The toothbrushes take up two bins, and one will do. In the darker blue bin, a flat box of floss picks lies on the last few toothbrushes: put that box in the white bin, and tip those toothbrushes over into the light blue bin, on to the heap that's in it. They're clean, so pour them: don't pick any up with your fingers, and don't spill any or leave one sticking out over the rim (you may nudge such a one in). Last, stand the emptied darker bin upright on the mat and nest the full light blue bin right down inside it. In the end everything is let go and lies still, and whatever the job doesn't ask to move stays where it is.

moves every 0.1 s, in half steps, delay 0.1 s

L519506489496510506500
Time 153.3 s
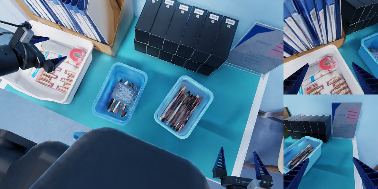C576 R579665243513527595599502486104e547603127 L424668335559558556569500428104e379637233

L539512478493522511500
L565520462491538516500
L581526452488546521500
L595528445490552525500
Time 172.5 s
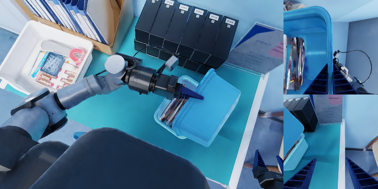C576 R602666240515556581596512474070e573577139 L548649282595486471487401507009e426653272

L474508524483498481492
L481506517486500486492
L484508514488500489492
L493502509493500492492
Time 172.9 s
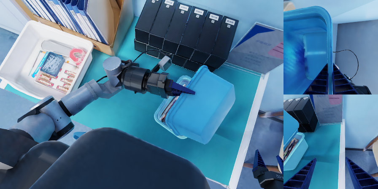C576 R602666240515556581596512474070e573577139 L543650286592471473475405518009e430656267

hold
hold
hold
hold
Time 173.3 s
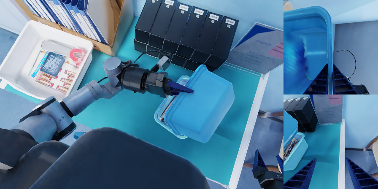C576 R602666240515556581596512474070e573577139 L543651287591469474473406519009e431656267

hold
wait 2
L510496492507498508492
L520492484512498515492
L527482474518502521492
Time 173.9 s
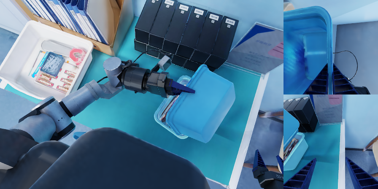C576 R602666240515556581596512474070e573577139 L544650286593473474476404517009e430655268

L535480468523502528492
L530472470528504532492
L520472474532506535492
L499476492537508538492
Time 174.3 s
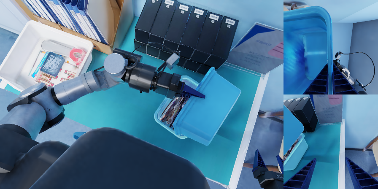C576 R602666240515556581596512474070e573577139 L551647282596499471500400502009e424647279

L481482500539512539492
L462492520543510544492
L450498526544510546492
L444508533545508548492
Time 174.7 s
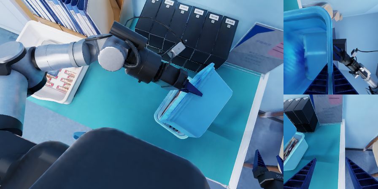C576 R602666240515556581596512474070e573578139 L545645284588537470530408474009e420622298

L440518534543506549492
R483510517501504510500 L437532533543502549492
R465518532503508520500 L437542531541498549492
R436528552501510532492 L435560525540496552492
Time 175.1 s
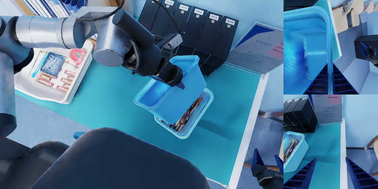C576 R601667242515557581594517471070e575579140 L532651291566574485559437449009e422601305

R422536561497514539492 L435572525541494551492
R411536567489512542490 L436590516539496550492e565500503
R411536567483510542494 L438600511538496548492e576522499
R424528556482504532494 L444608503535496545492
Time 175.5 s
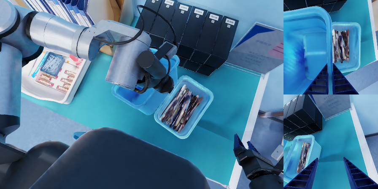C576 R585675254506564576582541459059e585587148 L519668296534593513578480440009e434596306

R439522545478502523500 L448612502534498541492
R454516533480500516500 L458608502527498533492
R465510527484496508500 L466600501521498524492
R476510521482498504500 L478578504514498514492e529558479
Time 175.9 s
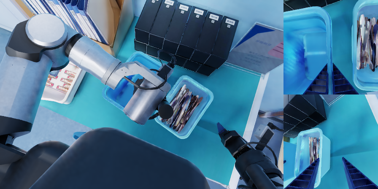C576 R573680262496575566573547451055e597588165 L510690296509594534580514441009e449605303

R479508520484498502500 L485562501505500509492e512550485
R476508523482496502494 L494540502
R471508525479496501494 L498524501
R470506530476494498495 L499512503502500499532
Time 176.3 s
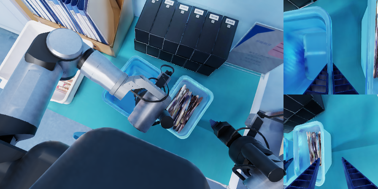C576 R568682265493583555573542446052e600593174 L507700296504592538579521442009e453613300

R466508529473492495500 L498508501500500500532
R470506530472492493500 L498504501500500500524
R469506528472492493500 L500502500500500500506
R481504524478494491500
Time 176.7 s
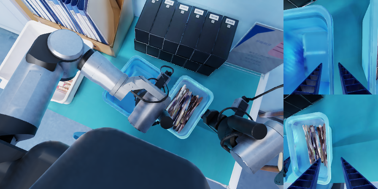C576 R560685270494594534577526442048e601611193 L507702296504592538579521442040e453613300

R485504518483496493500
R493502509492498496500
R499500504
hold
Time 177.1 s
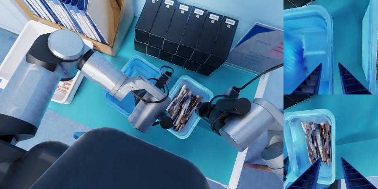C576 R557685273496597524579518442048e598616205 L507702296504592538579521442040e453613300

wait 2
L500484500
L499468498
L510452499499500496500
L520446495495498491500
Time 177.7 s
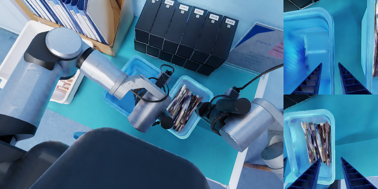C576 R558685273496597524579518442048e598616205 L507698296504592538579521442040e453611301

L541446496490498482500
L556450495485498476500
L566462496481500471500
L571474496479500469500
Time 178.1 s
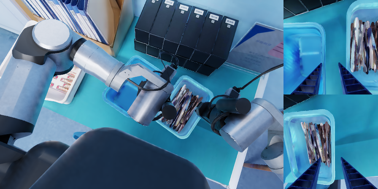C576 R558685273497597524579518442048e598616205 L517688294516594529581504442040e449608302

L559484500482500474505
L549488502486500477505e478524499
L526496501493500487500e487520498
L505500502
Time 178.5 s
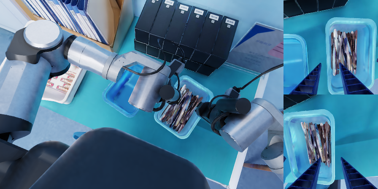C576 R558685273497597524579518442048e598616205 L528685294533593518579483442044e445610303

hold
hold
hold
R500510500500500500494 L500508500
R501522502498500501494 L501520502
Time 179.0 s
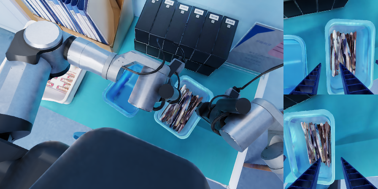C576 R558685273497597525579517442046e598616205 L529685294534592518579482442044e445611303

R498532501498500501491 L503530501498500501493
R496536501500500500494 L502534499498500501493
R495536498499500503491 L500534500500500500490
R497534497499500503494 L500534500501500502493
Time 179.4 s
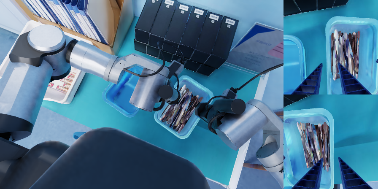C576 R558691273497597524580517442036e597619205 L529691294534592518580482442037e445614302

R499526498498502501493 L500526500501500502493
R496520499 L502518499
R498510501500500500470 L502508499500500500469
R497504499500500500472 L499502498500500500471
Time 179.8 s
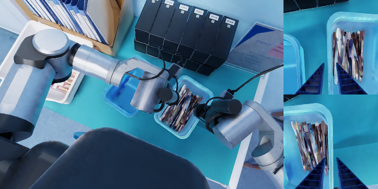C576 R558696273497597524580517442021e596621205 L529696294533593518580483442023e446616301

R497502499501500502486 L500500500500500500485
R497502499501500502492 L502500499499502498492
R497500499500500500492 L502500499499502498492
R496500499500500500491 L501500497500500500492
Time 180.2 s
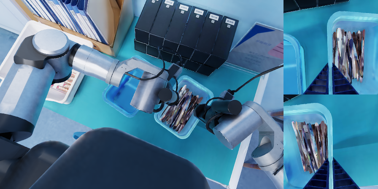C576 R558696273497597524579517442009e596621204 L529696295533592518580483442009e445616301

hold
hold
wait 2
R497488499 L499486498
R496474499 L500474500
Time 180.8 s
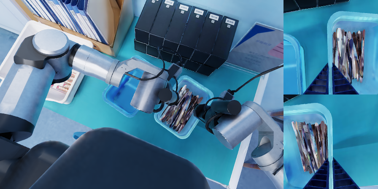C576 R558696273497597524579517442009e596621205 L529696294533593518580483442009e445616301

R498448505 L501448504
R497430510 L501428508
R490412514 L494410513
R484402516 L488400515
